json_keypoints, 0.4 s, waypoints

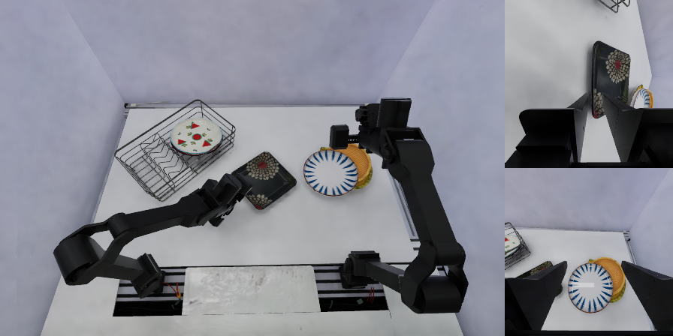R 353 -302 297, 78 2 -63, 3 -100 1, 85. L 254 49 80, 54 -34 -77, 47 -63 62, 20. Camera -103 3 852, 52 -1 -85, -2 -100 0
{"right": {"points": [259.4, -304.6, 372.3, 350.9, -250.1, 296.3, 354.1, -354.6, 297.1]}, "left": {"points": [188.9, 89.5, 171.8, 263.7, 35.8, 92.2, 244.6, 61.2, 67.4]}}

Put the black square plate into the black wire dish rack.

{"right": {"points": [259.2, -304.6, 372.1, 351.0, -250.1, 296.4, 354.1, -354.6, 297.1]}, "left": {"points": [233.1, 61.7, 122.2, 305.8, 9.1, 39.6, 285.3, 37.1, 14.9]}}
